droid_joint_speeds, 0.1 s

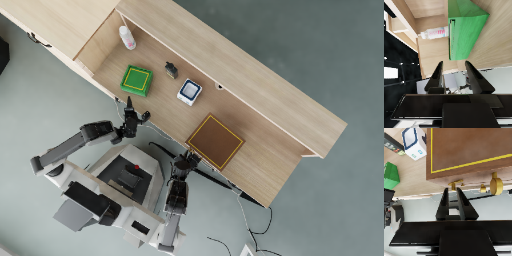R joints 21 125 -28 -64 -9 32, 387 -208 92, 75 14 -64, -14 -92 -37, 17. L joints -34 155 -64 -76 67 79, 461 187 76, 81 55 -21, -23 -4 -97, 49. Camera 355 -239 1499, 10 6 -99, 51 -86 0

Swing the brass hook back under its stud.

[-0.03, 0.09, -0.09, -0.01, 0.02, -0.02, 0.84, 0.00, 0.00, 0.00, 0.00, 0.00, 0.00, 0.53]
